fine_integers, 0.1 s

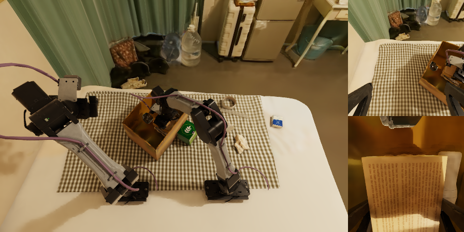R 337 56 80, 7 14 -99, 82 -57 -2, 75. L 208 319 441, 81 3 -59, 0 -100 -6, 90. Camera -195 -4 935, 56 1 -83, -1 -100 -2
33714,5573,8007,-27059,-14057,-1965,7542,20751,31869,44071,-27505,489,-14033,8960

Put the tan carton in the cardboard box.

34262,5773,7507,-27005,-14044,-2331,8677,20730,31847,44075,-27500,512,-14036,8960
